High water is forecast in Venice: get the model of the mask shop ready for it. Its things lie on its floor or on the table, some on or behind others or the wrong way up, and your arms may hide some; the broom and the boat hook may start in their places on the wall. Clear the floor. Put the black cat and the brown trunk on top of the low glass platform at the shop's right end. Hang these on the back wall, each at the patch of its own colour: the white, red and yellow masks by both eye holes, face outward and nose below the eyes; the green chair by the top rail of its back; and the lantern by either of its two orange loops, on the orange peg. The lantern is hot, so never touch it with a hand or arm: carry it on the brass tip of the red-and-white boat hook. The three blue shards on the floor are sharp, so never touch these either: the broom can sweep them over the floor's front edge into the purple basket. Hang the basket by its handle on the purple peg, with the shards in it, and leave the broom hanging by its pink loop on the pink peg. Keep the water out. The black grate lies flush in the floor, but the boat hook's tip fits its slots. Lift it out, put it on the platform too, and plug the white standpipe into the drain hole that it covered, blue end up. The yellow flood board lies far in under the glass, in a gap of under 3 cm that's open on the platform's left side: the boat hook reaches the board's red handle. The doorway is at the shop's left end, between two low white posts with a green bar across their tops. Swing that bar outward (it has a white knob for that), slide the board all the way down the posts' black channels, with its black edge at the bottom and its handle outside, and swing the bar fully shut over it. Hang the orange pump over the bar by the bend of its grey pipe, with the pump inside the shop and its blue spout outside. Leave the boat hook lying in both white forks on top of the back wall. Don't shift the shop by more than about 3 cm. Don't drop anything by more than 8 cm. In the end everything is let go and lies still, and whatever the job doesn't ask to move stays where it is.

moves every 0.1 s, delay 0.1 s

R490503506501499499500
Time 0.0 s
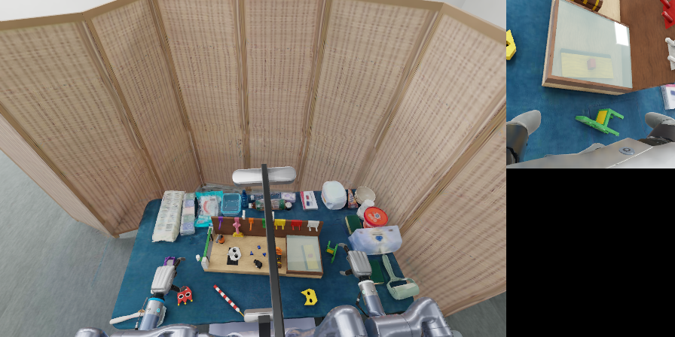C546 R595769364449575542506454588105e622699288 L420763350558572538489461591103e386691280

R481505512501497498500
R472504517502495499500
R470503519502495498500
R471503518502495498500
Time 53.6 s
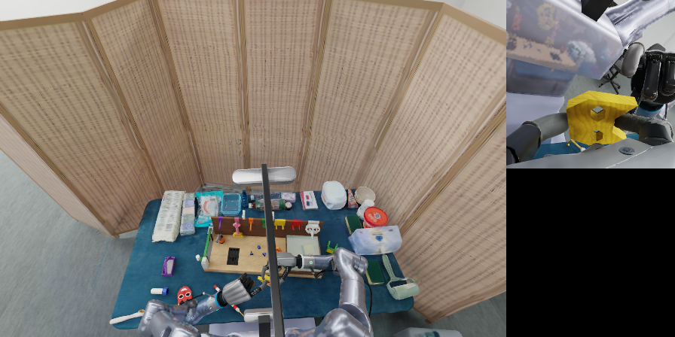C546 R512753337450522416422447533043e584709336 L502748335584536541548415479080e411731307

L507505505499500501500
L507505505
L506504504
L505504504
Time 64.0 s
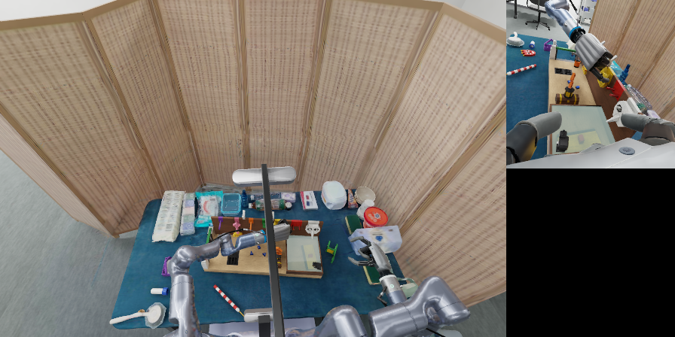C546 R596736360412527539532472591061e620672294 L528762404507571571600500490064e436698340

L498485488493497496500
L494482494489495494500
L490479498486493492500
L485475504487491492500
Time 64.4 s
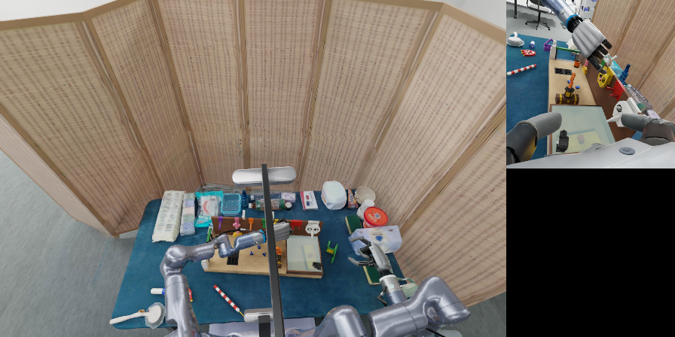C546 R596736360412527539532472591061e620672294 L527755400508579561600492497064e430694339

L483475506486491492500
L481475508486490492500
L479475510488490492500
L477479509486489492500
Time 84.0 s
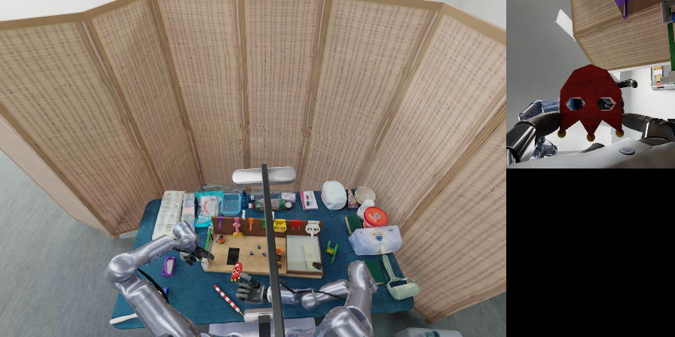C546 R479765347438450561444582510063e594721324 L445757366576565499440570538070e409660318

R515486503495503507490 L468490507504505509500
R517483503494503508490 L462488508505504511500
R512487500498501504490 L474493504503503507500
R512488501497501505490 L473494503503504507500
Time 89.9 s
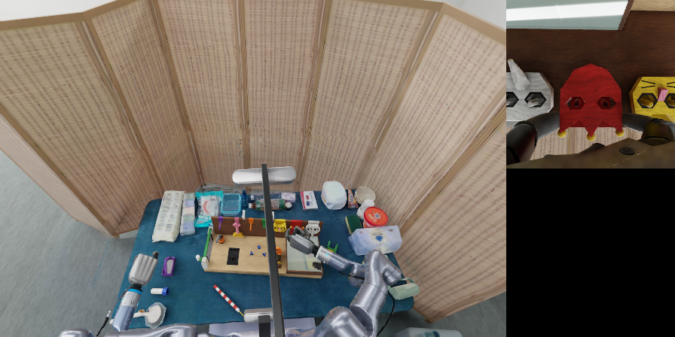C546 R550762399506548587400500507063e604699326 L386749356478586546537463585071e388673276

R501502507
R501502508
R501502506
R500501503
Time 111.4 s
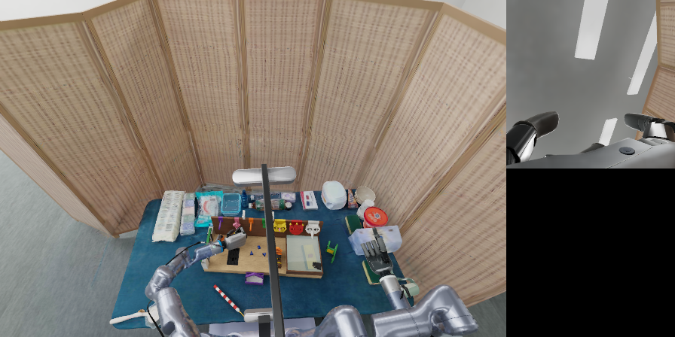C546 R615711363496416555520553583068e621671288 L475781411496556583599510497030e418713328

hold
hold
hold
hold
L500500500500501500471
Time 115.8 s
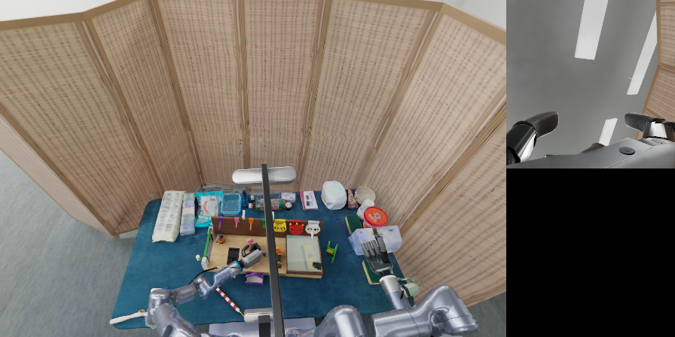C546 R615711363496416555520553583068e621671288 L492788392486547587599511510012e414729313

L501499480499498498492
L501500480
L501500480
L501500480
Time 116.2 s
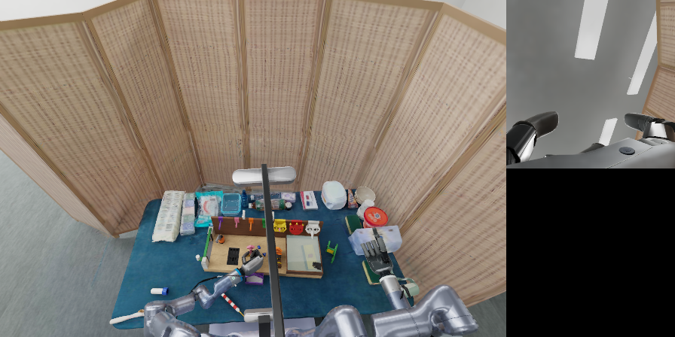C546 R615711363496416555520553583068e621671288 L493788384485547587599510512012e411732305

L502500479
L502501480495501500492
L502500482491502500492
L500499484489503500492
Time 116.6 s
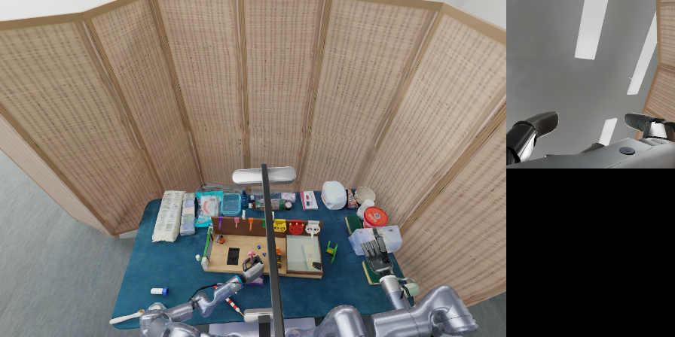C546 R615711363496416555520553583068e621671288 L494788376486551585599511510012e408733299

L499499484488503500492
L500499484492504500492
L500499483495505500492
L500500489498503500492
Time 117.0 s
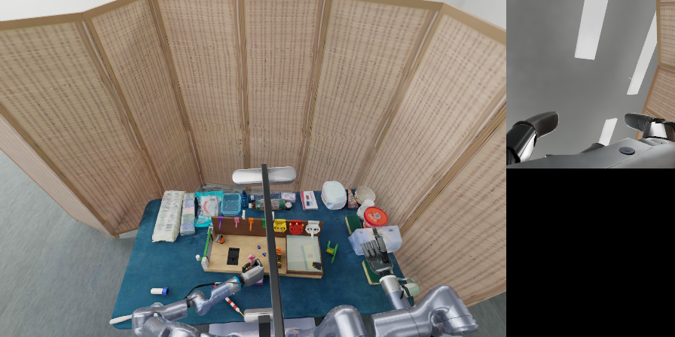C546 R615711363496416555520553583068e621671288 L494788370490563577599511504012e404728300

L500500496
hold
L501492502
L501485504
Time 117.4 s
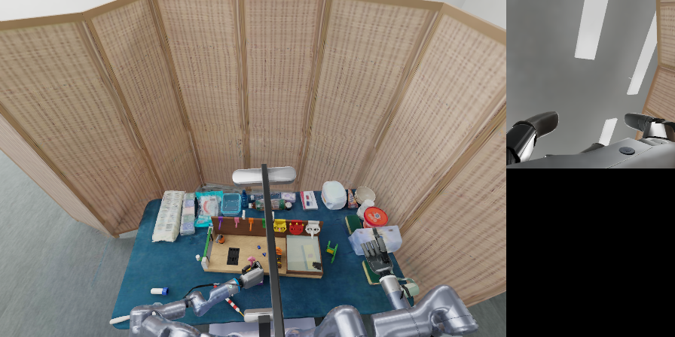C546 R615711363496416555520553583068e621671288 L494788368491564577599511502012e403726301

L501482506
L500485505
L500491503
L500496501
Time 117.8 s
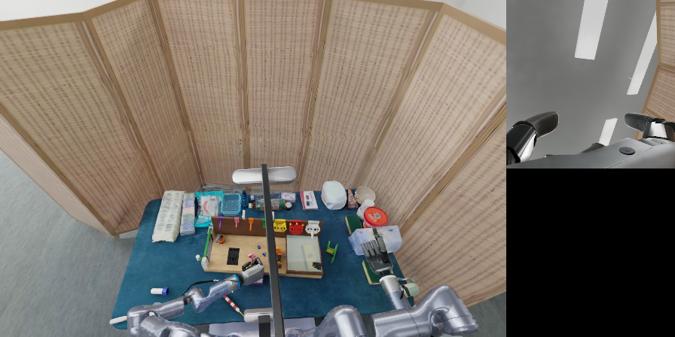C546 R615711363496416555520553583068e621671288 L494782370491563577599511502012e402725300

hold
hold
hold
L506497509500503501492
L513495518501506501492
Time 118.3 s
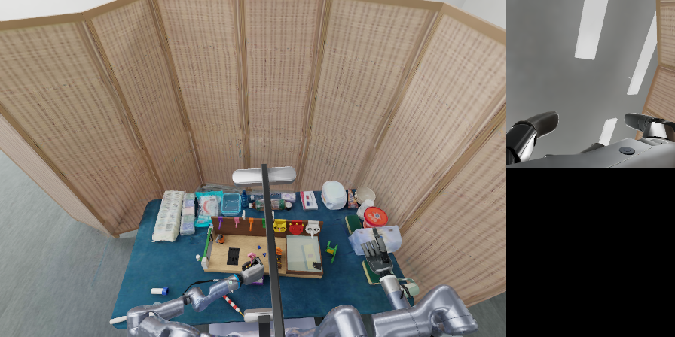C546 R615711363496416555520553583068e621671288 L495781370492564577599511502012e402723303

L512499528503508501492
L510506533502510502492
L506506531503510503492
L507504531504508502492
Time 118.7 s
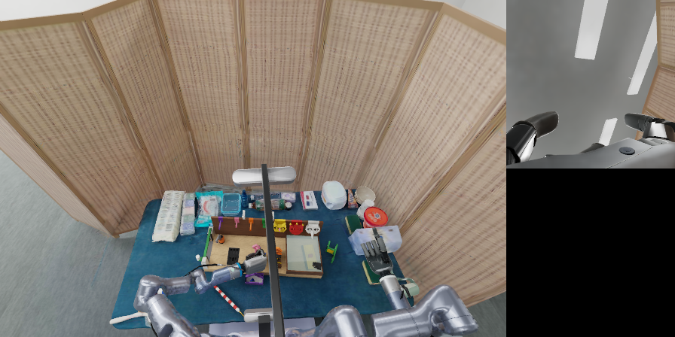C546 R615711363496416555520553583068e621671288 L500781381501564577599510491012e410712322

L508507533503507502492
L509506533502506501492
L505504520502504501492
L507500515502502501492
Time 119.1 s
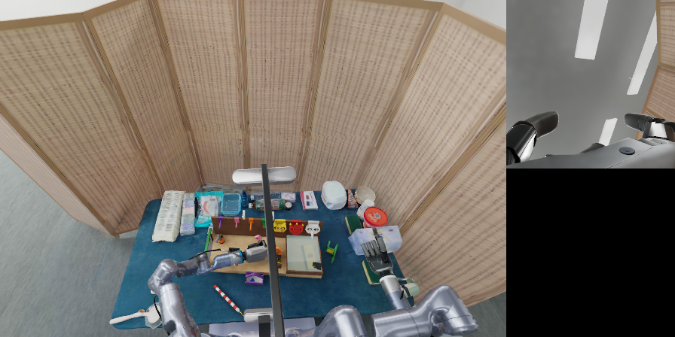C546 R615711363496416555520553583068e621671288 L502783393507563578598512482012e422708332

L510500514500502500492
L511498515
L508499512
L506499509
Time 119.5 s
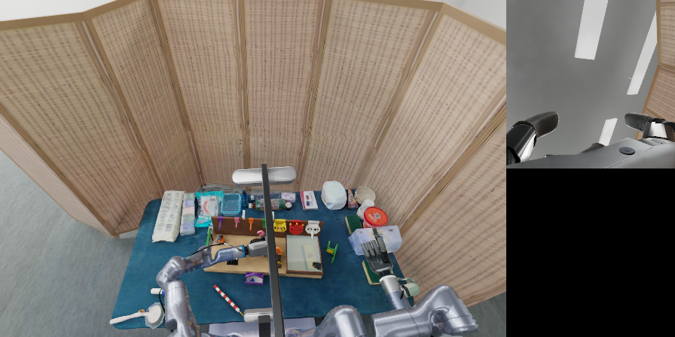C546 R615711363496416555520553583068e621671288 L506783399508563578597511481012e428709335

L505500507501501500492
L505501506
L505501505
L505501504500501500492
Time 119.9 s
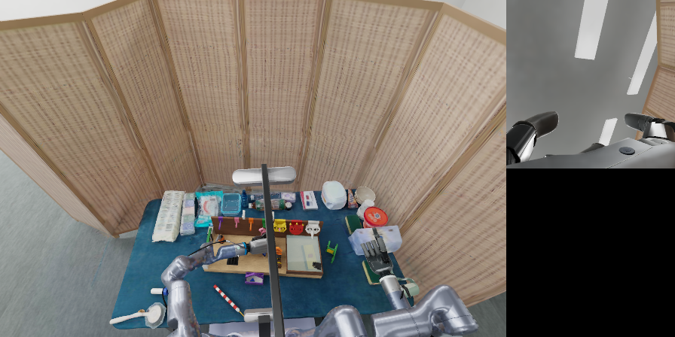C546 R615711363496416555520553583068e621671288 L508783402509562578597511480012e432710336

L505501504
L504500505
L502500504
hold
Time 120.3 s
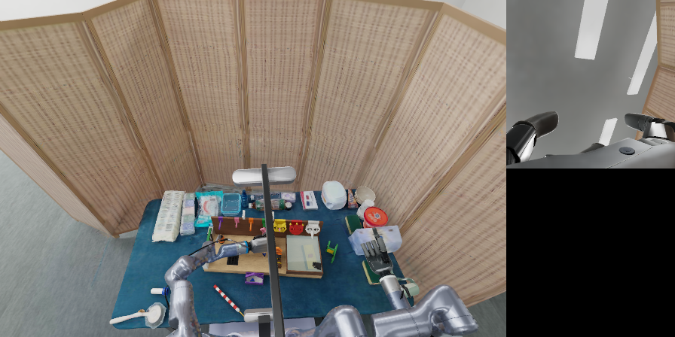C546 R615711363496416555520553583068e621671288 L509783403509562578597511479012e434711336

hold
hold
hold
L499501498503501499492
L498503496506501498492
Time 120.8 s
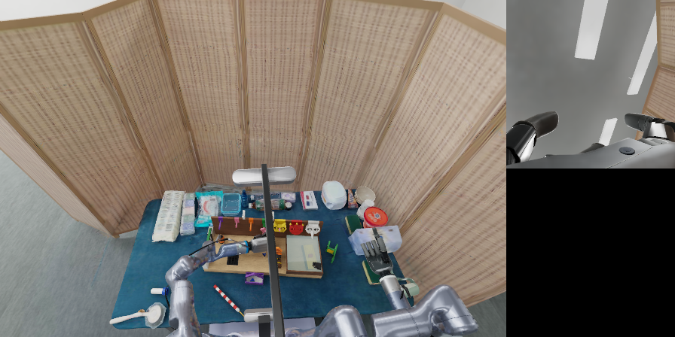C546 R615711363496416555520553583068e621671288 L510783404510561578597511479012e435712336

L497505494507500497492
L498505493507500496492
L498505493506500496492
L498505494506499497492
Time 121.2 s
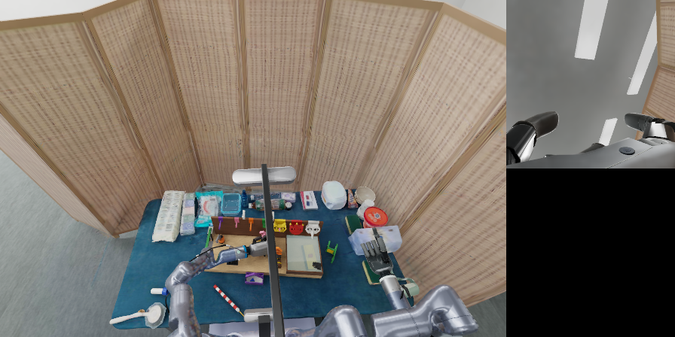C546 R615711363496416555520553583068e621671288 L509785402513552585597510479012e434718333

L498507497504499498492
L499509499
L497506493500501500492
L495503484
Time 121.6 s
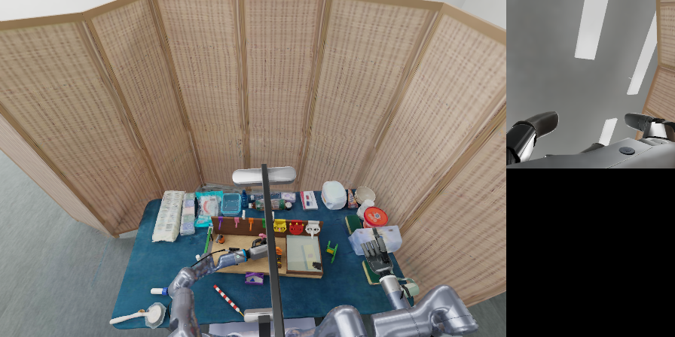C546 R615711363496416555520553583068e621671288 L508787400513547587598509480012e434723330

L494501480500503500492
L493501480499503500492
L493501481499503500492
L493501481499503500492
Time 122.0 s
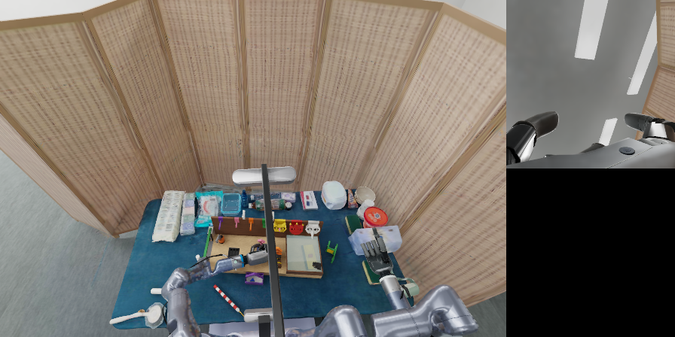C546 R615711363496416555520553583068e621671288 L506787393516547587597509477012e429721329

L492500481500503500492
L492500480500503500492
L493501480499503500492
L493501481
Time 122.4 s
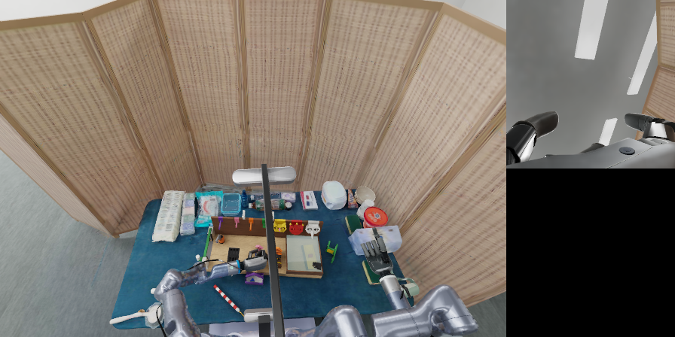C546 R615711363496416555520553583068e621671288 L504787385520547586596509473012e423720328

L492500481500502500492
L492501481
L493501483496499501492
L494501484493498503492
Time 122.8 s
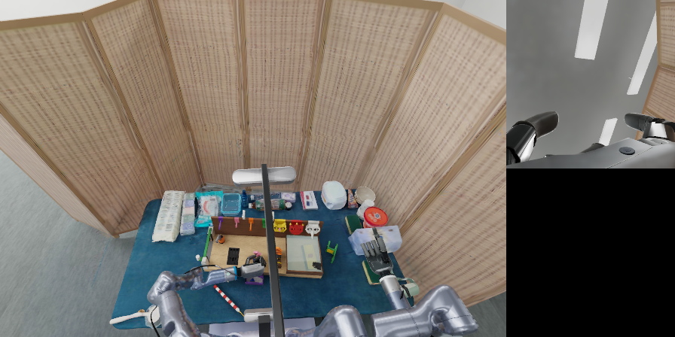C546 R615711363496416555520553583068e621671288 L501787379522547586595509471012e419719326

L494500487490496504492
L495500488487495505492
L495500488487494504492
L496500488488493504492
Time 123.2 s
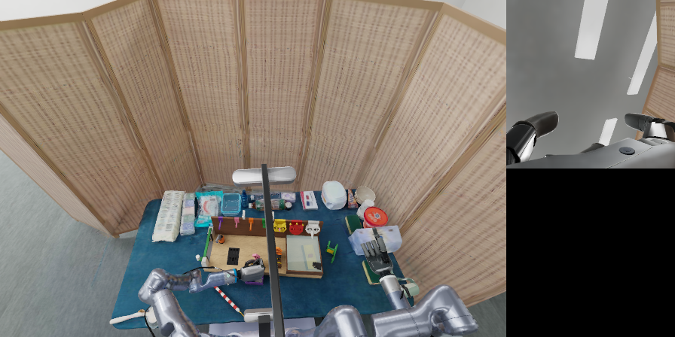C546 R615711363496416555520553583068e621671288 L499788373513561578596510476012e413712325

L496500487492492503492
L496500485495493501492
L498500489496496500492
L499500496
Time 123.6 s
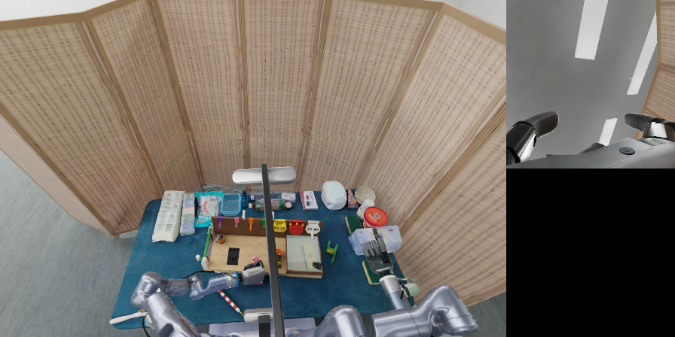C546 R615711363496416555520553583068e621671288 L498788368504569572598511484012e408710322

L499493501
L500486504
L501482505
L501483504
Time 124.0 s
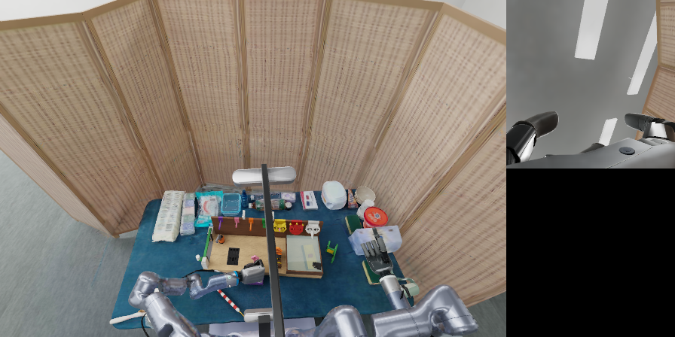C546 R615711363496416555520553583069e621671288 L497785369504570571598511485012e407708322

L501491502
L501497500
hold
hold
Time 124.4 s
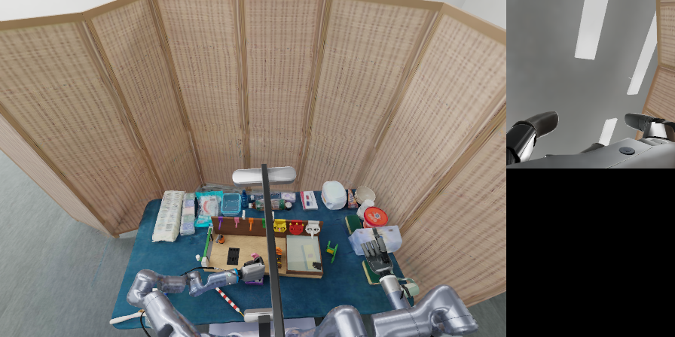C546 R615711363496416555520553583069e621671288 L498782369504570572598511484012e407705323

hold
L494499509501499499492
L488499520502497499492
L481499528503496500492
L479499530503496500492
L480499528504497501492
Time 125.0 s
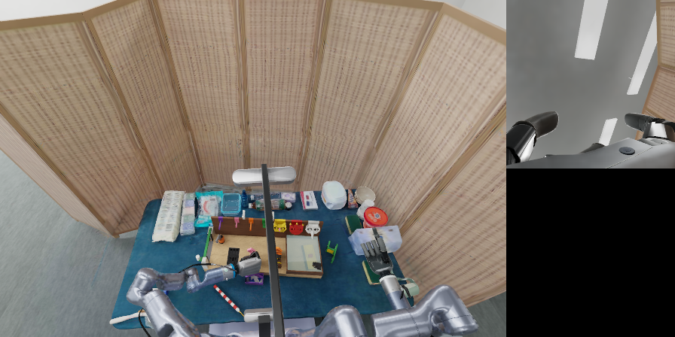C546 R615711363496416555520553583069e621671288 L493781376502569572599509488012e407704323

L480499527504497501492
L479499528503497500492
L477499529503497500492
L485499518503499500492
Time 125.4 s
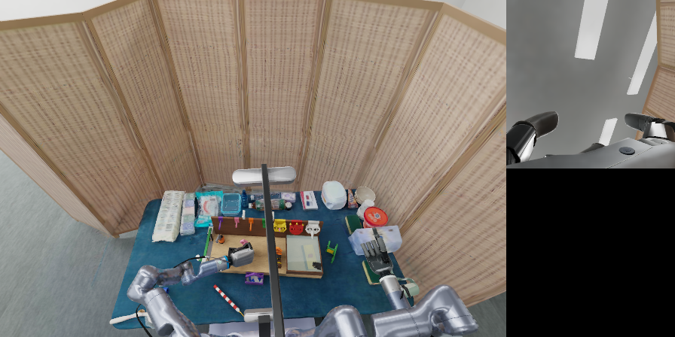C546 R615711363496416555520553583069e621671288 L484780388498566575599509494012e408703325

L489500514502499500492
L490500514501499500492
L489500516502499501492
L491500513502499500492
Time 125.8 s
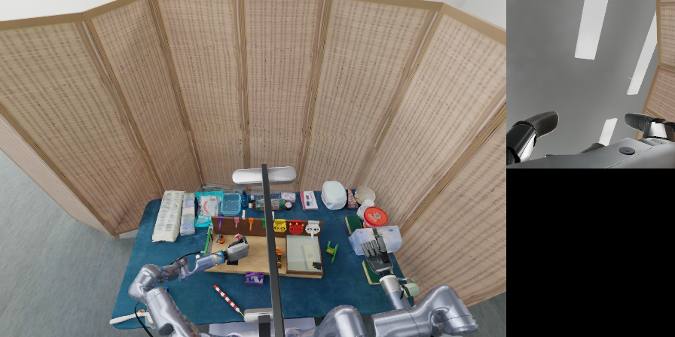C546 R615711363496416555520553583069e621671288 L479780394497564576600509497012e409703326

L494500509
L496501508
L498501507
L498500507501500501492
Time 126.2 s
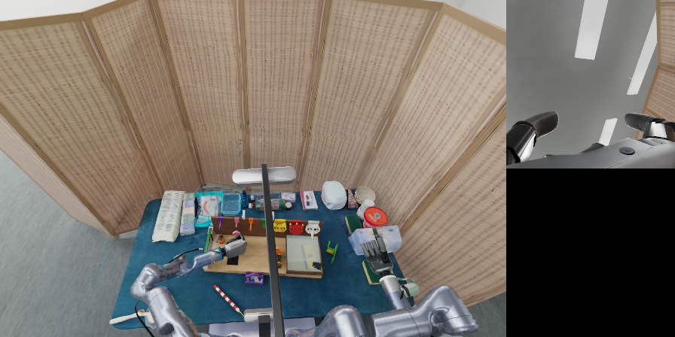C546 R615711363496416555520553583069e621671288 L476780399496563577600509498012e411704327

L499500506
L499501506
L499501506501500500492
L499501504
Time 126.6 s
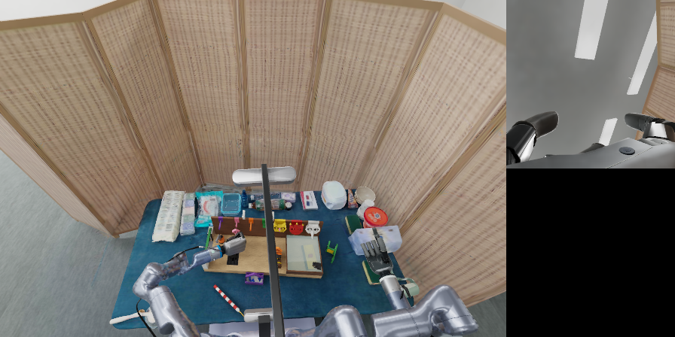C546 R615711363496416555520553583069e621671288 L475780401495563578600509498012e412704328

hold
hold
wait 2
L500501505
L501501510499502500492
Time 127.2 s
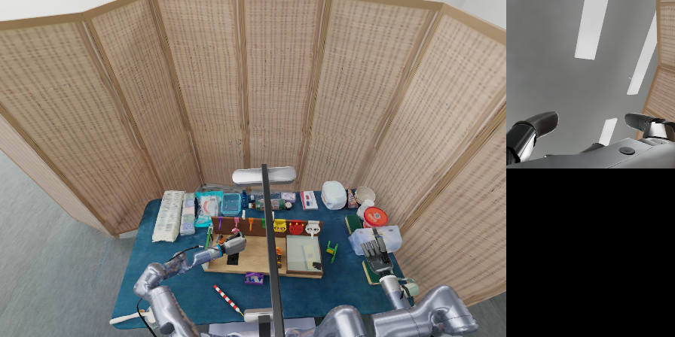C546 R615711363496416555520553583069e621671288 L475780403495562578600509498012e413705328

L501500511
L500499510
L501500508
L501500506
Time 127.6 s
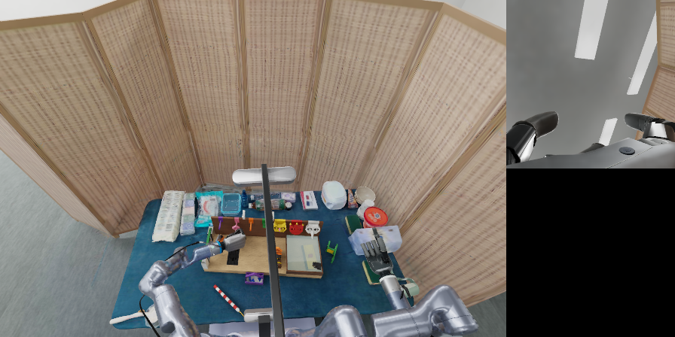C546 R615711363496416555520553583069e621671288 L475780407497563578600509497012e416706330

L501501505
L500502506
L500502507
L500501504
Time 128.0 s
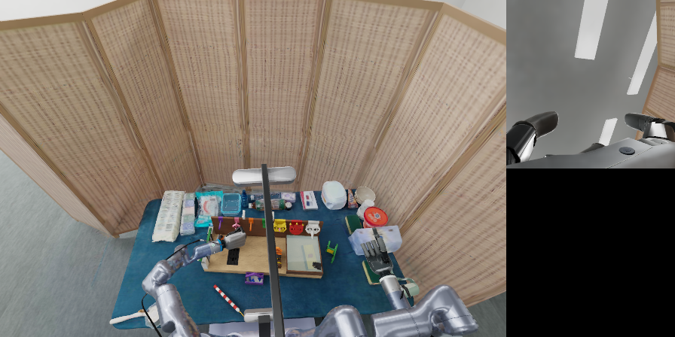C546 R615711363496416555520553583069e621671288 L475781409497563578600509497012e418707331

hold
hold
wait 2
R500502499501499496500 L500500500500500500516
R501503498502498492500 L500500500500500500516
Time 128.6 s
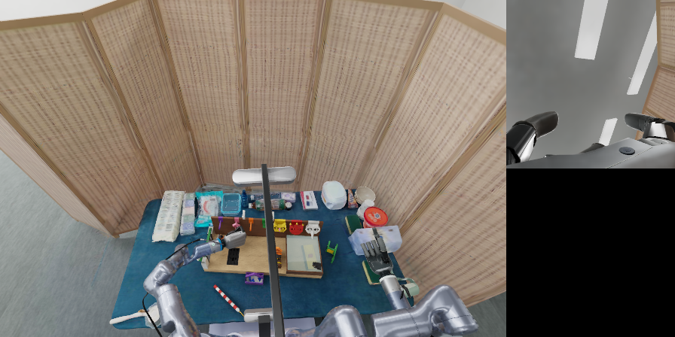C546 R615711363496416555520553583069e621671288 L475781410497563578600509497012e419708331

R501504496503496487500 L501494492500500500511
R501505495504494484500 L500487484
R501506496504494483500 L497484480498497498500
R501506496504495482500 L494485480497494496500
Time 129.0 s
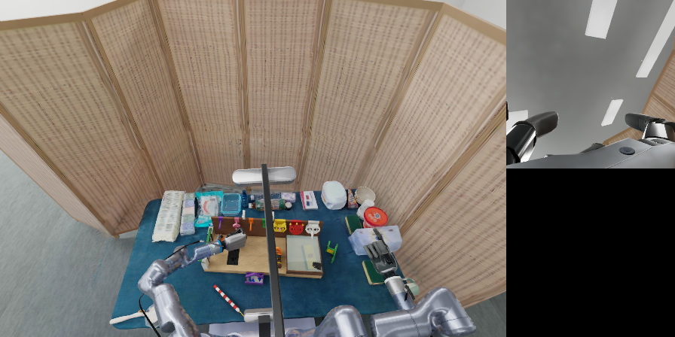C546 R615713362476416549524543587069e622676288 L475778405497562578599510497017e414704329

R500505496504495484500 L484489478496492494500
R500504497504496486500 L475491478495490492500
R499503498503497489500 L475493482495491493500
R499504499503497489500 L475493484496491493500
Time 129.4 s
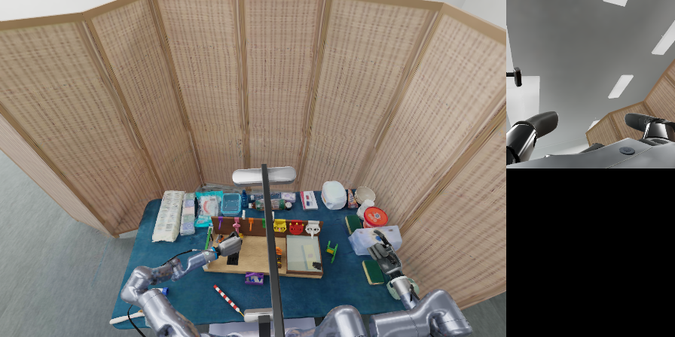C546 R615715361454421541527532591069e623680288 L469773396493566574600502508017e404699322

R499504499504497488500 L471493484496490493500
R499504499504497488500 L468494483496490492500
R499502499502498493500 L482495490498494495500
R499502500502498493500 L481496491498494495506
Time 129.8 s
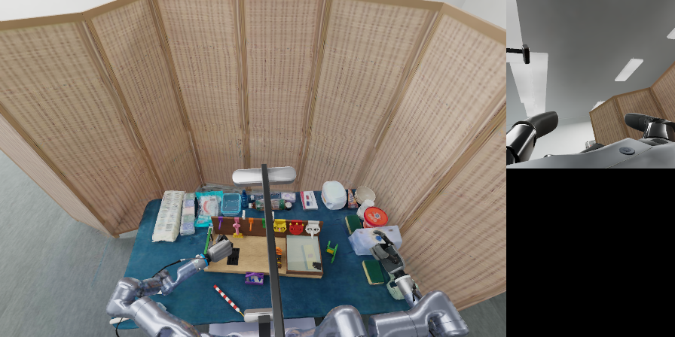C546 R615716360442427536528523593069e623683288 L459771390491570570598493519017e397698314

R498504500503497490500 L473495487497492493506
R498504500504496488500 L466495486496490493500
R497505500504496488500 L468495485496490492510
R497505500504497487500 L468494485497490492510
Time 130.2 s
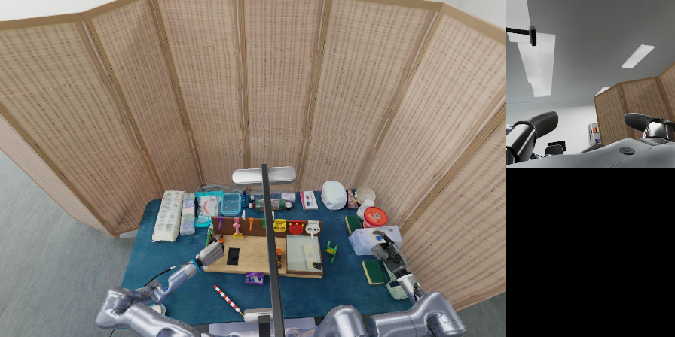C546 R615718360430435530527514595069e623686288 L447769384490574566594484531022e392697306

R497505500504497488500 L470495486497490493506
R497504500504497488500 L470494487497490492514
R497506501504497487500 L469493486496489491514
R497505501504497489500 L472494488497491493508
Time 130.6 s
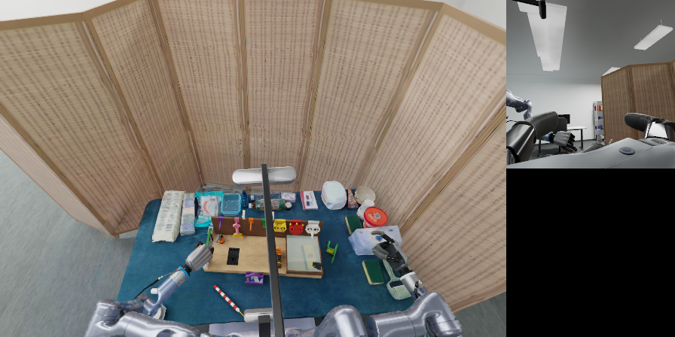C546 R614720360418448523525503597069e623689289 L435767378490578562586475545034e389695297

R497506501504497488496 L473493488497491492514
R496507501505497486500 L469492487497489491514
R497505501504498489500 L475493489497491493508
R496506501504498489500 L476492489497491493514
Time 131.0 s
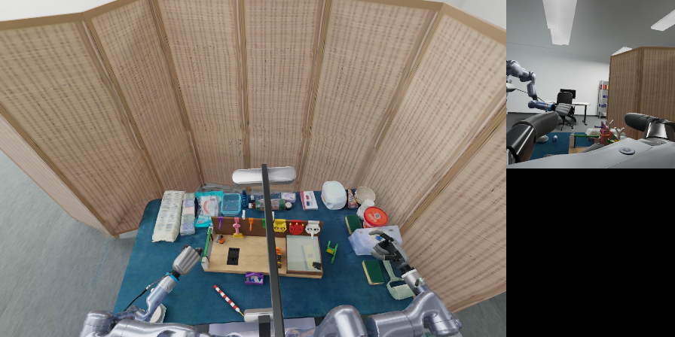C546 R613723360409463517521493597069e623692290 L424764372491581557575468557046e387692290

R496508501505497485500 L472489487497488491513
R497506501503497489500 L476492490497490493508
R497507502503497489492 L478491490497491493509
R495510502505497486492 L473487488497489491509
